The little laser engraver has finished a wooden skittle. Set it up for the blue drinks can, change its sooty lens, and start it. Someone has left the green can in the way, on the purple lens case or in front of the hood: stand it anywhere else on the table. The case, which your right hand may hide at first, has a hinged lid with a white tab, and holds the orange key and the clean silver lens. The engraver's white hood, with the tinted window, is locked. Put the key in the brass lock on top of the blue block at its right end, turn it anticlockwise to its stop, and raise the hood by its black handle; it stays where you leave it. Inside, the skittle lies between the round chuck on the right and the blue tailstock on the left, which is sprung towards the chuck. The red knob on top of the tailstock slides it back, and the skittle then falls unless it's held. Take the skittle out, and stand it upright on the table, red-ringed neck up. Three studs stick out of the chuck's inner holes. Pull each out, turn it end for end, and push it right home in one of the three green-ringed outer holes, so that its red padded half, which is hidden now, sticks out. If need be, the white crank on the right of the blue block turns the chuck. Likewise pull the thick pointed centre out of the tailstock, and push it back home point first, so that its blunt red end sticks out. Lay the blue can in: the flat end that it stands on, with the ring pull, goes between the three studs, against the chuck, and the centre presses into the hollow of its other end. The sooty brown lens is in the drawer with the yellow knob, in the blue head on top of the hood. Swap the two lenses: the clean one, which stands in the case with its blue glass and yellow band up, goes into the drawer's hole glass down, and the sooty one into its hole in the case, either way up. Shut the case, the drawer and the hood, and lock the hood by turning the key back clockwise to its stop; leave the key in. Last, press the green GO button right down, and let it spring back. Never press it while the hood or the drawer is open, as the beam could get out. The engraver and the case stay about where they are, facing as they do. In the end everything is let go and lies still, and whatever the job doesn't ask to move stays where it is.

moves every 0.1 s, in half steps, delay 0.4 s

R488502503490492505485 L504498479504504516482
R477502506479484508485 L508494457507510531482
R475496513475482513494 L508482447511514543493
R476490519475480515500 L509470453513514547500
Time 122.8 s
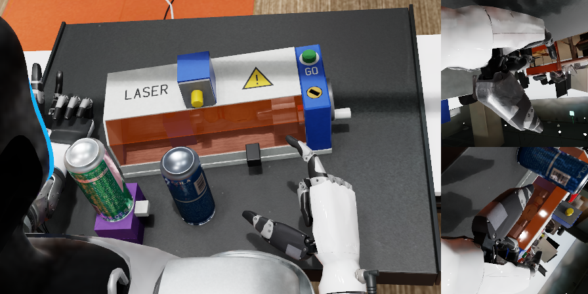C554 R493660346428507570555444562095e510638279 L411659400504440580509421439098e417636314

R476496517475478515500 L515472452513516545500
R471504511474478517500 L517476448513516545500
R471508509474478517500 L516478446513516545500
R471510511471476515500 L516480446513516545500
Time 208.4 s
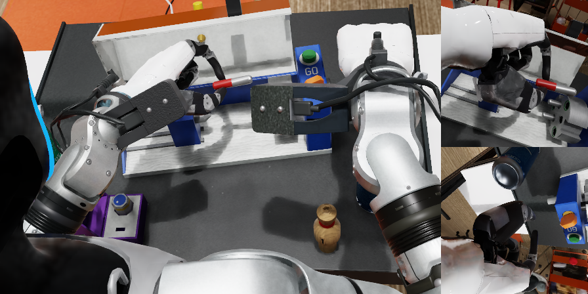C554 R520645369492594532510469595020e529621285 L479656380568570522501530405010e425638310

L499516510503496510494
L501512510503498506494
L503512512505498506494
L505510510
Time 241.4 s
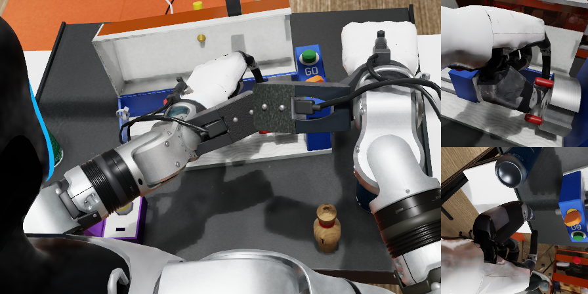C554 R521644368493594532512469594020e528622285 L492667383556578528503533406008e435630319

L503504486508500501495
L503506488508500501495
L503510486506500499495
L503512486
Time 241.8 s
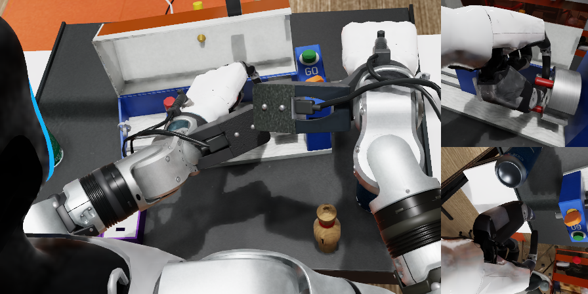C554 R521644368493594532512469594020e528622285 L492668380556578529502534406008e434632317

L505514487504502500495
L505512489
L505516489
L503520488502502502495
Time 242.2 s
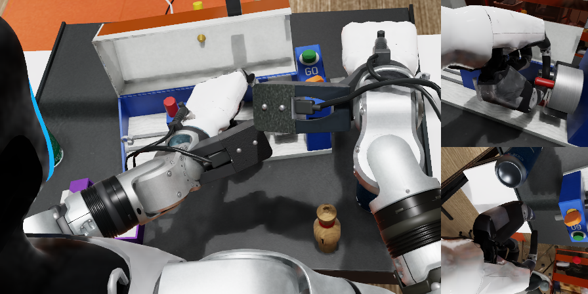C554 R521644368493594532512469594020e528622285 L492670378556576533503537407008e433634315

L501520490
L501516490
L501514490
L501512492
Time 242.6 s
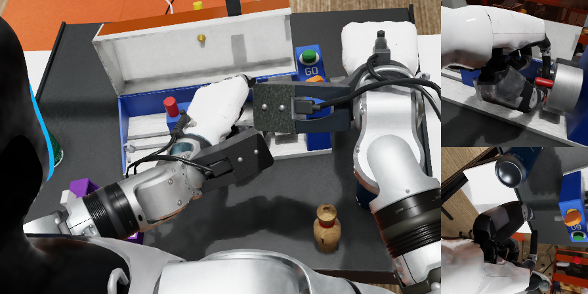C554 R521644368493594532512469594020e528622285 L493671378556575535503540408008e434634314

L501512492
L501512492
L501510492
L501508492
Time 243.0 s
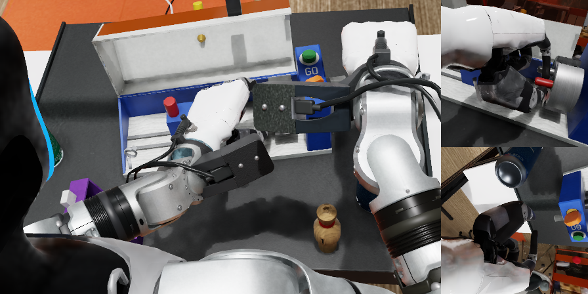C554 R521644368493594532512469594020e528622285 L493671377556575535503541409008e434634313

L501508494
L502504496
L500504498
L502502498
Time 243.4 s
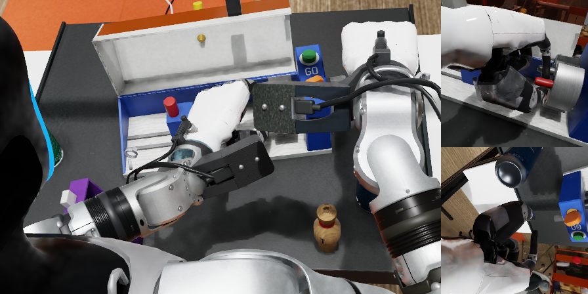C554 R521644368493594532512469594020e528622285 L493672377556575535502540409008e434635313

hold
R500500500500500500495 L500502498500500500516
R500500500500500500495 L502502496500500500516
L502500496500500500509
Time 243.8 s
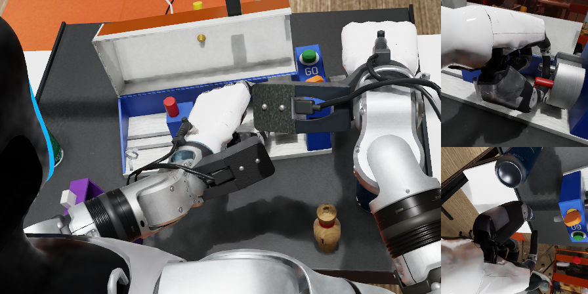C554 R521644368493594532512469594020e528622285 L493672377556575534502540409008e434635313

L498498502502498500505
L496482496
L493468491
L474450487501504492500
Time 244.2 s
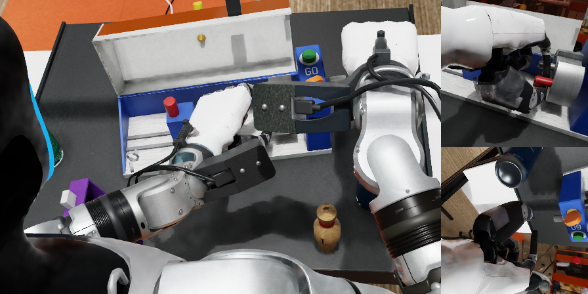C554 R521644368493594532512469594020e528622285 L493673376556576534502540408014e434635313

L457440488502508484500
L461450496502508484500
R472492503490494497500 L465446494502508480500
R444484504481490492500 L453444495502508478500
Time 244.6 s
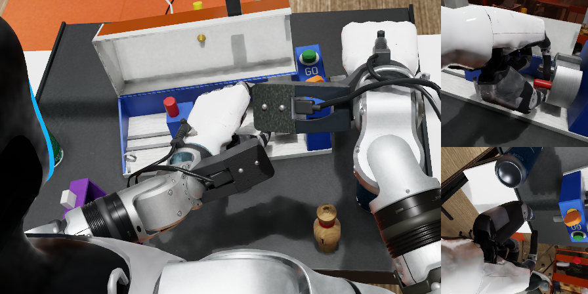C554 R521644368493594532512469594020e528622286 L493669373558575532501539408015e430636312

R424480504477488488500 L439436494501510474500
R450494499481494492500 L462448498502506480500
R456502501481494490500 L462446498502508480500
R450504505477492488500 L447448497502508478500
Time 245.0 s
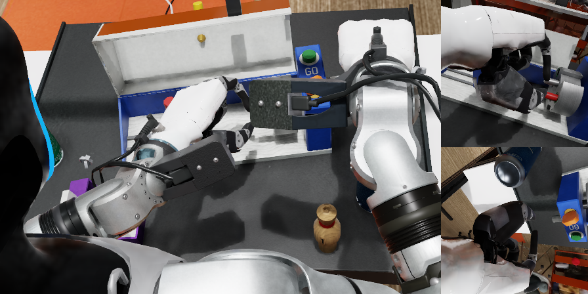C554 R516642369493596528508472596020e528621289 L484662372566569529499539408015e419638310

R441498512476492486500 L431440495501510474500
R462506504481496490500 L454448501502506478500
R469516507479498488500 L452446501502508478500
R465518516476496484500 L440446500501508476500
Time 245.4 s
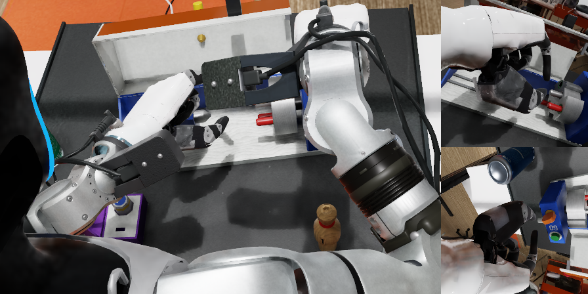C554 R506640370498598517501483598020e526618299 L476655369575561524498539408015e408637307

R456516525476494482500 L427442498501510472500
R465538528476496478500 L427434498503510468500
R468556536478498478500 L424434500503510468500
R472562541479500476500 L422436500503510470500
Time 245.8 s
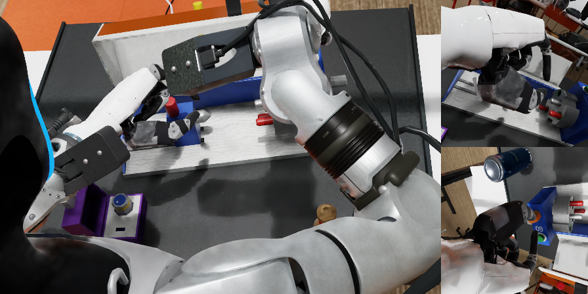C554 R498640373504600505497495600020e521616309 L468649367584552518496539408015e398635303

R482562542484502478500 L420434502503510470500
R492564539488502479500 L418436501503508470500
R498560536490502483500 L420440502503506472500
R501538526495500486500 L436452507502502480500
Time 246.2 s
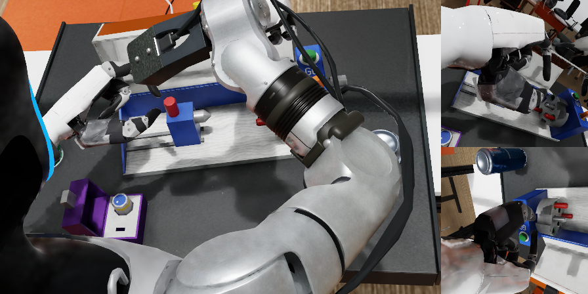C554 R491648378514599492494509599020e510614319 L457640364593537509494539408015e391631298

R503524514497500490500 L445458508502500482500
R501518508499498494500 L447462508502500484500
R495514507 L447464510503498486500
R496512504 L451468509503498488500
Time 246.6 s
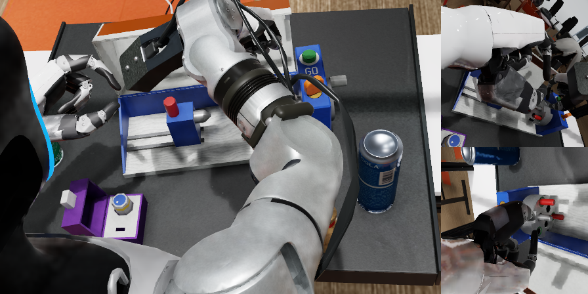C554 R489659384523596484497517599020e501613323 L448633362597522502492540409015e388629296

R494510505 L457468511503496490500
R492510501 L461472510501496490500
R492510501 L463472512501496492500
R492508501 L463474512501494492500
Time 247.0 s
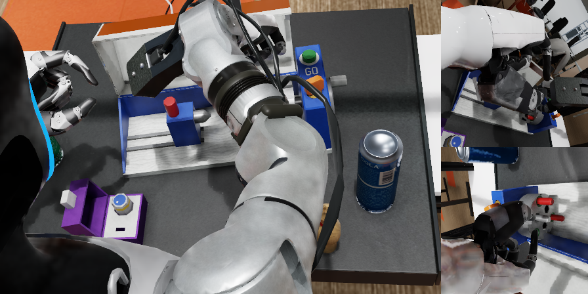C554 R490662384525596484498517599020e498613324 L443629361599515497492540409015e387628296

R494508503500496496500 L463474512503494492500
R494508501 L465474512503494492500
R494504501 L469478513501494494500
R492500503 L475480513502494496500
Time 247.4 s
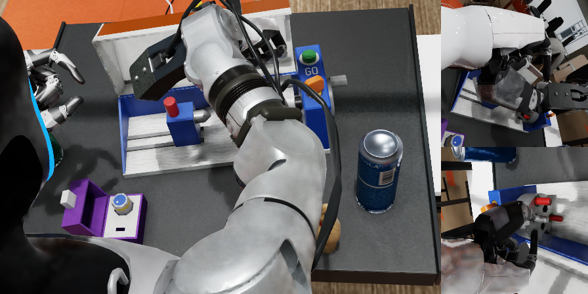C554 R491664385525596484498517599020e497614323 L440628361599511495491540409015e387628296

R492498501 L477482512504492498500
R492498501 L477482514504492498500
R490496503 L477482514504492498500
R492496503 L479484514502492498500
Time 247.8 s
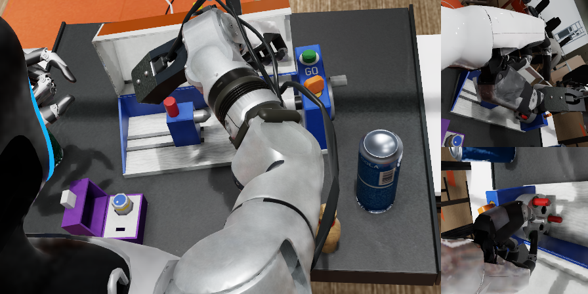C554 R491666385525595484498517599020e497614323 L438626360599508494491540409016e387628296

R494496503 L483488510502494498500
R494494503 L489492507
R496494502 L494498503
R496496502
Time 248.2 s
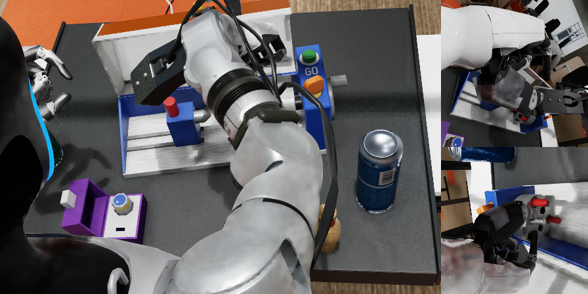C554 R490666384526595484497518598020e497614323 L437625361600508496493541409016e387627296

hold
hold
hold
hold
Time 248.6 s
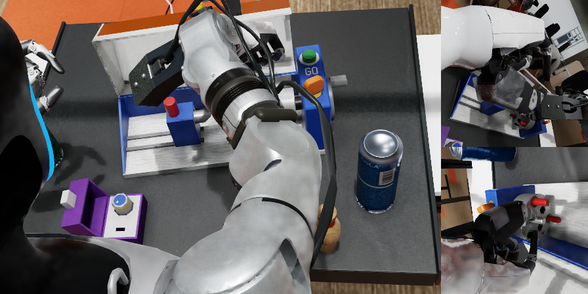C554 R490666385527595484496517598020e496614324 L436624362600507498495542409016e386627296

R502506498
R504512498
R504512498
R506518495
R507520493500502500500
R505518493
R505518493
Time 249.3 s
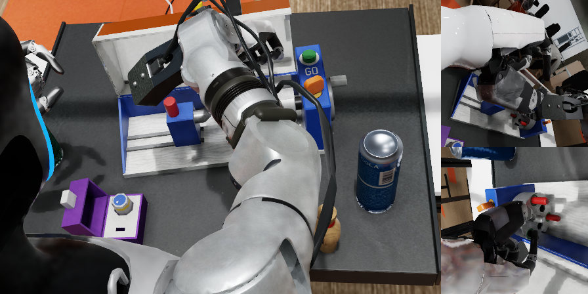C554 R490666385526595485496516599020e496614323 L436624362600507498495541409016e386627296

R506516495504500500500
R506516495
R506508499
R508504501
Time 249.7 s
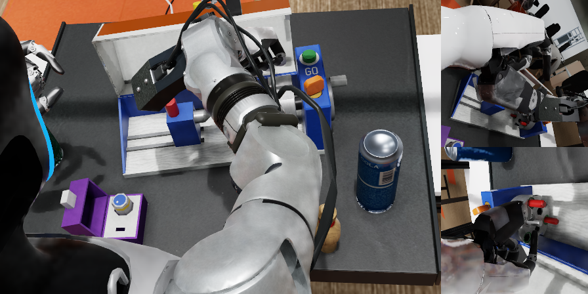C554 R490668384526595485497516599020e497615323 L436624362600507498495541409016e386627296

R508504499
R508504497
R508504497
R508504497
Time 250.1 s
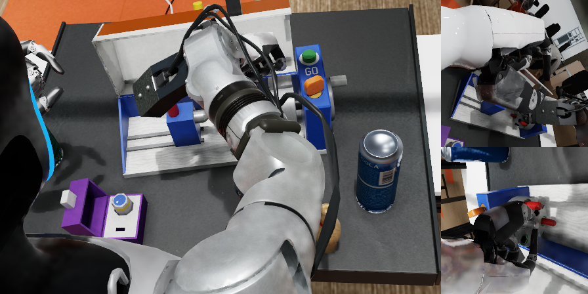C554 R490670384525596486496515599020e497617322 L436624362600507498495541409016e386627296

R506502499
R504502500
hold
hold
hold
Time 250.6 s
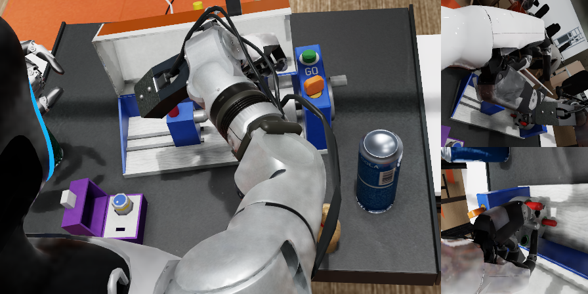C554 R490670384526596486496515599020e497617322 L436624362600507498495541409016e386627296

hold
R502500500500502500482 L500500500500500500512
R500500500500502500482 L500500500500500500512
R500500498500500500494 L500500500500500500508
R500500498500500500494
R498500500500500500494
hold
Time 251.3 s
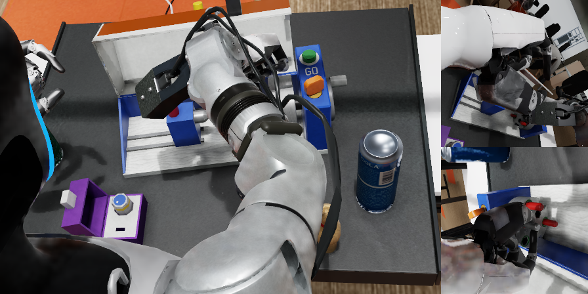C554 R491670384526596486497515599010e497617322 L436624362600507498495541409023e386627296

R500500496514500501494
R499502494532500501494
R495502492544500501494
R497502490545500503494
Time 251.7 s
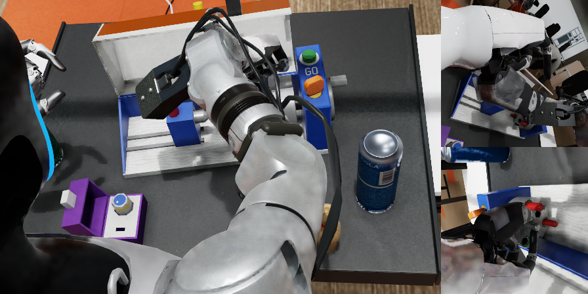C554 R491670384526596487497515599010e499618321 L436624362600507498495541409023e386627296

R497504490545500503494
R497506490545500503494
R495508490544500501494
R495510488544500501494
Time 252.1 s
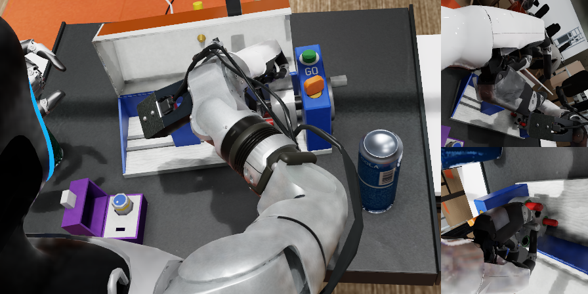C554 R491670383526596508497492600010e502625315 L436624362600507498495541409023e386627296

R481510490530500503494
R465510490518500502494
R455506495510500501494
R449502495
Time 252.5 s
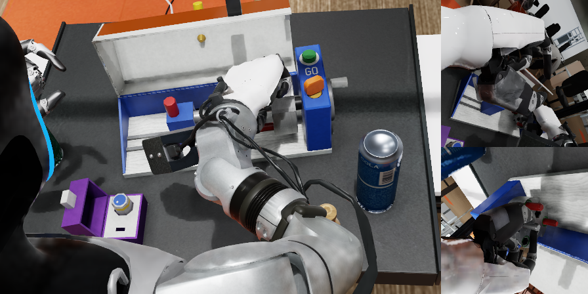C554 R491671382525590536497464593010e503632306 L436624362600507498495541409023e386627296

R455490489501492506494
R456478485499488514494
R458456480501480528494
R461448476500476536494
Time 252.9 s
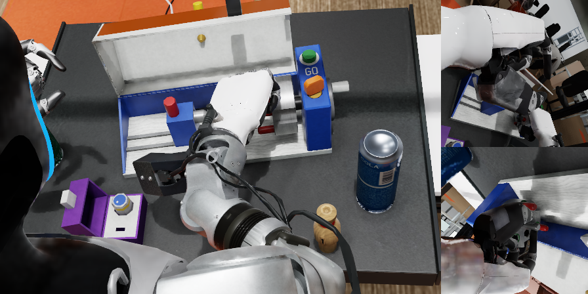C554 R485672381524587543498456590010e500635303 L436624362600507498495541409023e386627296

R463442474498472542494
R461438474499472546494
R461434472499472546494
R463430474501474546494
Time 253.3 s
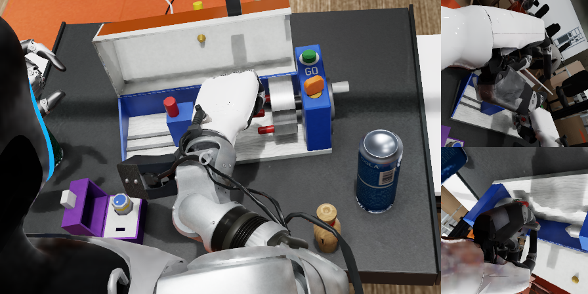C554 R480667378511590543496457590010e503635301 L436624362600507498495541409023e386627296

R465426476503474546494
R467426475503474546494
R465424474501474546494
R465422474501474546494
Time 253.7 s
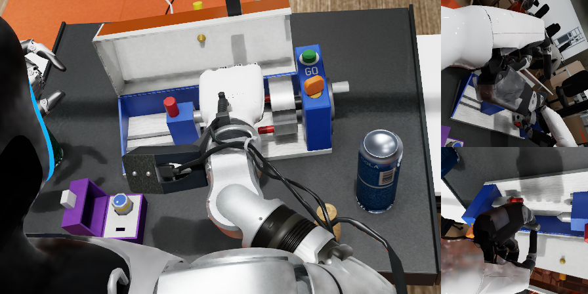C554 R476658373482590540493458591010e513633296 L436624362600507498495541409023e386627296

R467420473501474544494
R469420473503474544494
R469418473501476544494
R471422471501476544494
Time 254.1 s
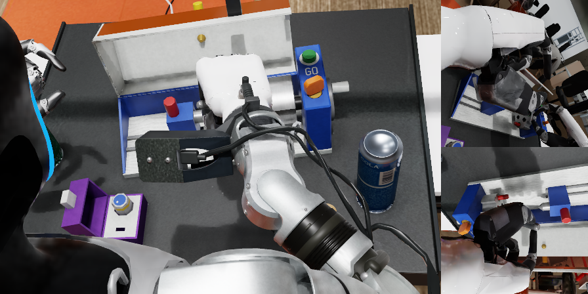C554 R472648369455582535492457590010e518631292 L436624362600507498495541409024e386627296

R471422471501476544494
R471422469501474544494
R473424471499474544494 L512494499501508486500
R475422470499476544494 L524490495503514472500
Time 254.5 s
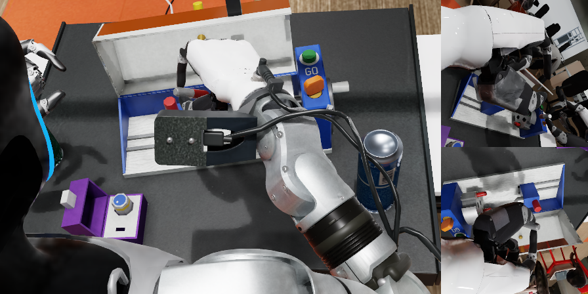C554 R467636365433569527490455589010e520631291 L436624362600507498495541409024e386627296

R475420470499476546494 L532488495502518462500
R475420470499476546494 L533492492502520462500
R475420470499474544494 L536490494502520462500
R475420470501474544494 L536490494502520462500
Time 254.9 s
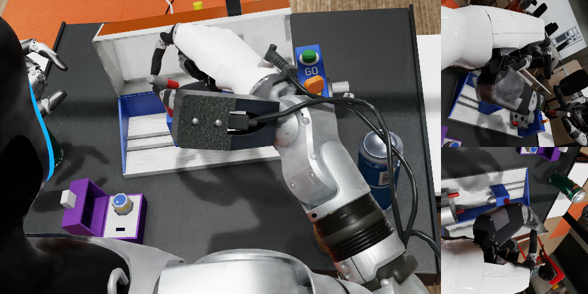C554 R462624361415551515488454588010e519631291 L438623362600500494495543410024e389629298

R486446479501482530494 L523498494501514476500
R497470488500492518494 L525496493501514476500
R501484494501498508494 L535492492503518472500
R501486494501498506494 L545486491503518474500
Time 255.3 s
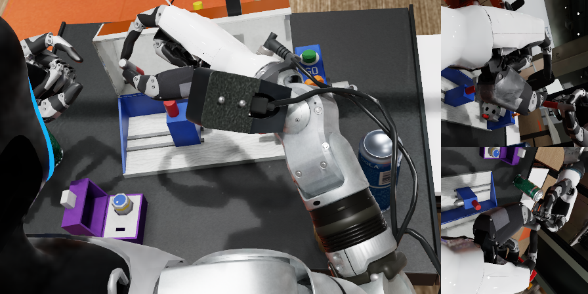C554 R456612356404529502487452587010e516632293 L444620361596476483496547412024e399635304

R499488494501498506494 L539490490500512484500
R501488494503498506494 L535490488501508492500
R502490496 L537490488501508494500
R500494496 L531494489502508498500
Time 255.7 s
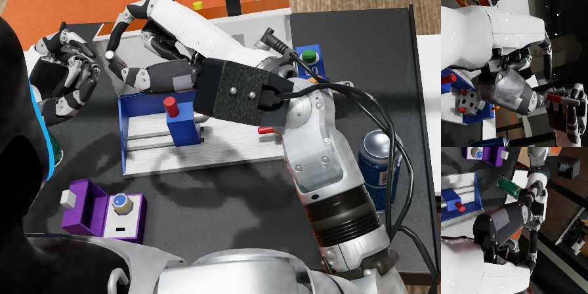C554 R456610356403524499487452587010e515633294 L449618360589461475497549413024e406637308

L529494487502508500500
L529492487502508502500
L531492487500506502500
L533494486500508502500
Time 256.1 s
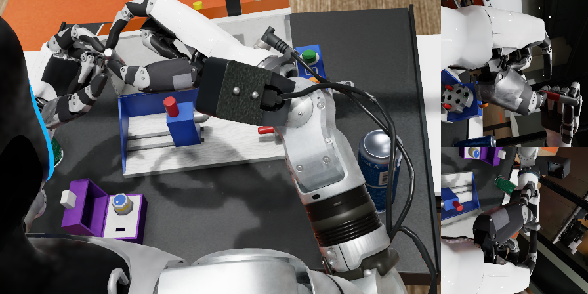C554 R456608355402522498488451586010e515633294 L451617360586456474499549413024e410638308

L533496485500508502500
L527498487500506502500
L523498488500506502500
L519500490500508500500
